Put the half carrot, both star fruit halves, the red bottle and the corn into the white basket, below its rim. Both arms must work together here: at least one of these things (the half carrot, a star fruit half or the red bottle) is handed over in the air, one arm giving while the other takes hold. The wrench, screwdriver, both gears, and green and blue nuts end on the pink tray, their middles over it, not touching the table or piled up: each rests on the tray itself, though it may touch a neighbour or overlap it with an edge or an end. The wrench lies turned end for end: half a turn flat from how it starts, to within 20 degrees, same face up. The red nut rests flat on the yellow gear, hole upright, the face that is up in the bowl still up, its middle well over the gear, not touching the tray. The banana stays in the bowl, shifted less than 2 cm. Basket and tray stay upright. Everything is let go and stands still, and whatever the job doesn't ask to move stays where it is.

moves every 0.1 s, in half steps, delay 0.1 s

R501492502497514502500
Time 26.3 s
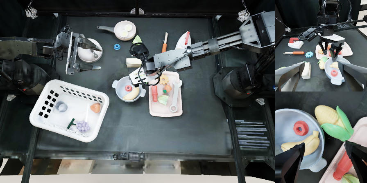C570 R505682330476596513588516544063 L466644337594533498506488599063

R500482504490530503500
R499476510489540504500
R495468515488542507500
R489462525487542510500
R488462535488544512500
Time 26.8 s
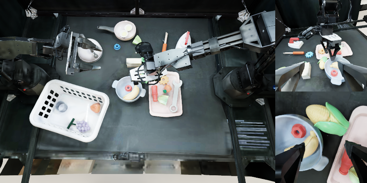C570 R506681330479597512596518522063 L466644337594533498506488599063

R487464545488544512500
R488468547489544509500
R487470554489544509500
R488470558489544509500
R490474562489544509500
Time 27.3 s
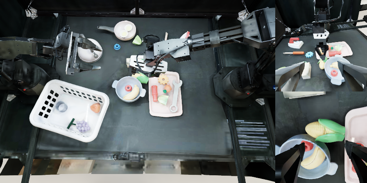C570 R505678338479597511597522487063 L466644337594533498506488599063

R490478562489544509500
R489482557489544509500
R490484554489544509500
R493486555490544506500
R493488555490544506500
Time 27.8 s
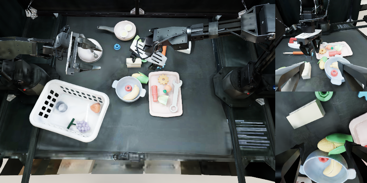C570 R505676348479597509586523454063 L466644337594533498506488599063

R493488555490544506500
R493488555490544506500
R492488553490544506500
R493486555490544506500
R493486555490544506500
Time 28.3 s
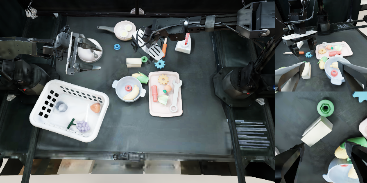C570 R504676358480598508565520427063 L466644337594533498506488599063

R493486555490544506500
R493486555490544506500
R495486554490544506500
R496486556491544505500
R494486557491544505500
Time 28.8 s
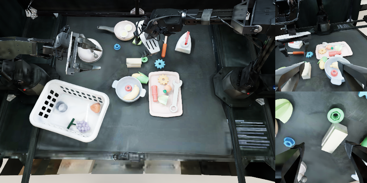C570 R504675368480598507537514408063 L466644337594533498506488599063

R495488554491544505500
R495486554491544505500
R496486556491546505500
R496486556490546506500
R496486556490544506500
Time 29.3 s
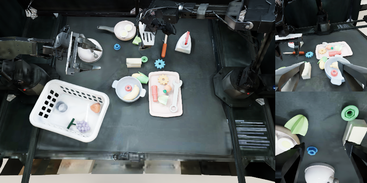C570 R503675378481598506504507400063 L466644337594533498506488599063

R496488556491542505500
R498488540495528503500
R494490534495528503500
R493494532493532504500
R495494531495528503500
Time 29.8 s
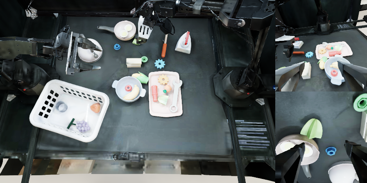C570 R503676385481598505478501402063 L466644337594533498506488599063

R496496525498516504500
R496498521500508504500
R495500519500506504500
R494502517500506504500
R495502519
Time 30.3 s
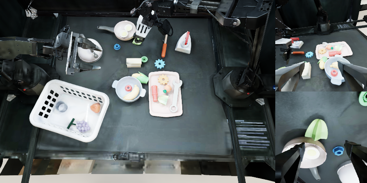C570 R502678388481598505469498405063 L466644337594533498506488599063

R494498517
R497496515
R496490514
R498486513
R497486511
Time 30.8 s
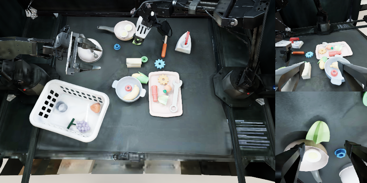C570 R502680389481598504469498405063 L466644337594533498506488599063

R497486511
R497486511
R497484511
R497484511
R499486510
R498486508
R498486508
R497488506
R498492504
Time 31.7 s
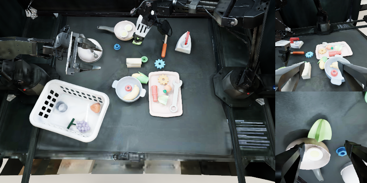C570 R501680390480598505468498405063 L466644337594533498506488599063

R501496502
R500496500
R498494501
R500496500
R500496500
R500496500
R500496500
R500496500
R500496500
R500496500
R500496500
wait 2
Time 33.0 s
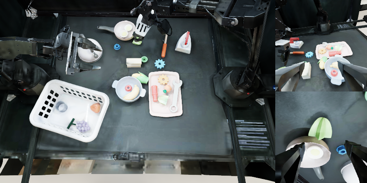C570 R501679390480598505467498405063 L466644337594533498506488599063

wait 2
R499526505501502497500 L500500488499504505489
R499526505 L502498483500506512489
R498548508499504498500 L503488477504510514493
R499542505 L507480480511512515500
R499558505 L506480475511516515500
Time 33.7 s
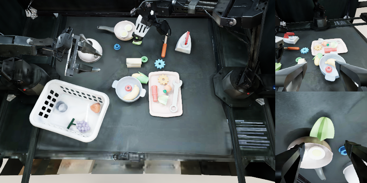C570 R500681392479598507466499406063 L465645333592540494509495599052

R502548499 L507480480512516516500
R501560497 L507482473512518521500
R498558497 L511484471511522526500
R500562496 L512486465507524528500
R503544494 L518486471503524528500
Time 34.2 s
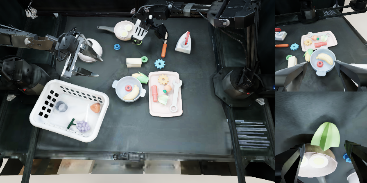C570 R499689393478597507465499406063 L466644326582555483524496597052

R505530493 L522486473500524528500
R505522493 L532490476508524521500
R507522491 L544492481518522515500
R503514494 L560498488527526507500
R503514494 L572502492533528504500
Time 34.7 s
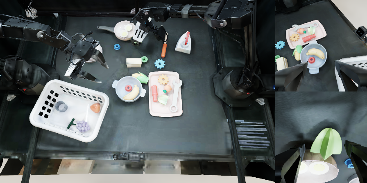C570 R499692393479598506465499406063 L471645320564572473543496590052

R503514494 L582508505534530503500
R503512494 L586510508534530503500
R503510494 L561498508522520499500
R503510494 L561498506522520499500
R501508495 L572500509525526499500
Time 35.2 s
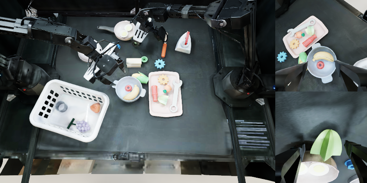C570 R499692393480598506465499406063 L484651320554581477561481577052

R501508495 L557496506518518499500
R501508495 L560496507519520501500
R501508495 L572498509523526500500
R501508495 L556494504518520499500
R501508495 L559494505518522499500
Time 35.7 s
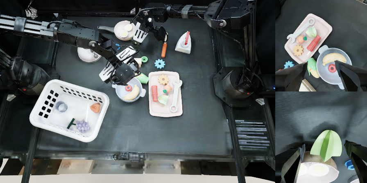C570 R499693393480598506465499406063 L496656321545587482575474561052

R501508495 L572494509521528500500
R501508495 L557492506516520500500
R501506497 L560492507516522500500
R501506497 L573492506519530501500
R501504497 L557488506513522499500
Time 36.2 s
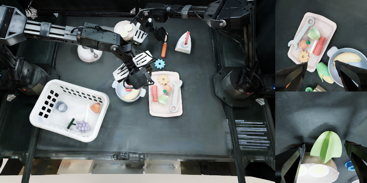C570 R499693393480598506465499406063 L508661322537592485586472542052

R501504497 L560488507514522501500
L571490507517528502500
L557486506513520499500
L560488507513520499500
L571490507513524499500
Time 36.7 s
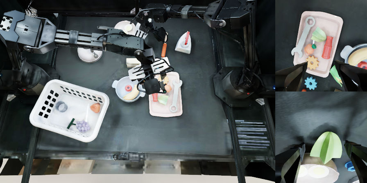C570 R499693393480598506465498406063 L519666323528595490594475522052

L567492507512522500500
L560492507513526502500
L555494507515532503500
L538484506511524498500
L523488503509522499500
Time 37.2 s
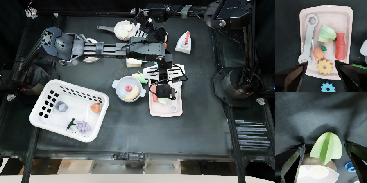C570 R499693393480598506465498406063 L530673324519598494598481499052

L517490502509524499500
L514490501509520499500
L512486500504512495500
L514480501502504492500
L514480504501502490500
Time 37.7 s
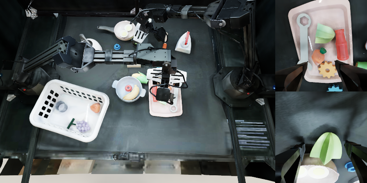C570 R499693393480598506465498406063 L532679324513599497598487484052

L513482502501500490500
L512480500499500491500
L511480503500500493500
L510484501500500493500
L511476503500502493500
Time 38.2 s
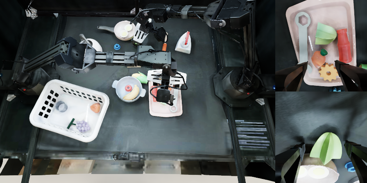C570 R499693393480598506465498406063 L533682325513599498598487484052

L510468501499502491500
L510466501499500491500
L510462501499500491500
L508462502499500491500
L508462502499500491500
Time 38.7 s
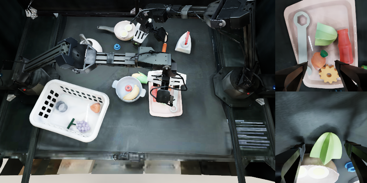C570 R499693393480598506465498406063 L533684325513599498598487483052

L510462501499500491500
L508460502499500491500
L510460501499500491500
L510458501499500491500
L508460502499500491500
L510460501499500491500
L510458501499500491500
L510458501499500491500
L510460501499500491500
L512458500499500491500
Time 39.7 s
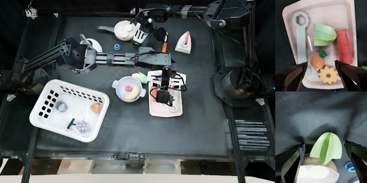C570 R499694393480598506465498406063 L533684325512599498598488483052

L512458500499500491500
L513456502500500488500
L512460500500500488500
L510458501500500488500
L510452501499500491500
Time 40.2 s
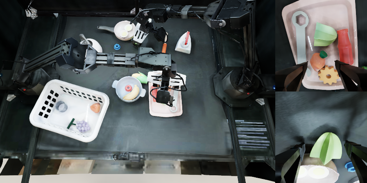C570 R499694393480598506465498406063 L533685325512599498598488483052

L511448503498500489500
L513448502500500488500
L513452502500500488500
L511452503500500488500
L511452503500500488500
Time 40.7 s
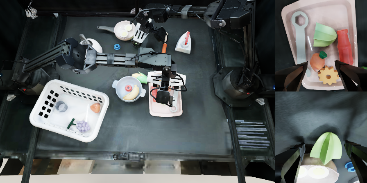C570 R499694393480598506465498406063 L533685324512599498598488483052

L511448503500500488500
L511448503499500491500
L511448503500500488500
L513450502500500488500
L513450502500500488500
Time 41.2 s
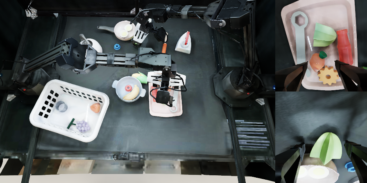C570 R499694393480598506465498406063 L533685324512599498598488483052

L511448503498500489500
L511448503498500489500
R500500500500500500460 L516464507500500488500
R500500500500500500460 L518476510500500488500
R500500500500500500460 L516482511501500490500
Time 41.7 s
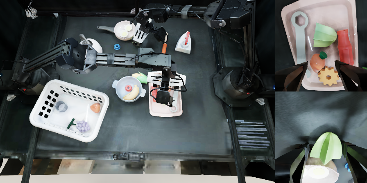C570 R499694393480598506465498406045 L533686324513599498598487483052

R500500500500500500460 L513488511500500493500
R500500500500500500460 L511490510500498493500
R500500500500500500460 L512488509499498491500
L512484509499498491500
L514482508499498491500
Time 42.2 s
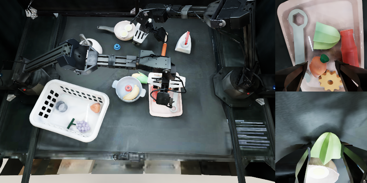C570 R499694393480598506465498406041 L534690324513599498598487483052

L512482509500498493500
L512482509500498493500
L511478510499500494500
L511474507499500494500
L511472507499498494500
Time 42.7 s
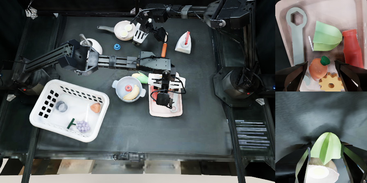C570 R499694393480598506465498406041 L534692325513599498598486483052

L511472507500498493500
L511472507499498491500
L510472508500498493500
L511472507500498493500
L510472508499498494500
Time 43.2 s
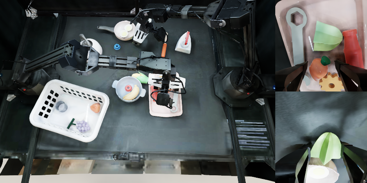C570 R499694393480598506465498406041 L534692325514599498597486483052

L510472508499498494500
L509470507500498493500
L509468507500498493500
L510466508499498494500
L510466508499498494460
L511466507500498493460
L511466507499498491462
L512464509499498491470
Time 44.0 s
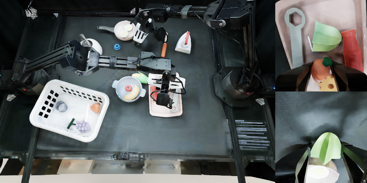C570 R499694393480598506465498406040 L534693324512599498598487483030

L512466509499498491471
L512466509499498491471
L511466507499498491490
L511466507499498491490
L511464510499498491490
L511464510500498493490
L511464507500498493490
L511464510499498491490
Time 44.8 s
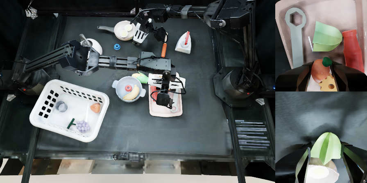C570 R499694393480598506465498406040 L534693324513599498598487483029

L512462509499498491490
L511464507499498491490
L511464510500498493490
L511464507500498493490
L511464510499498491490
L511464510499498491490
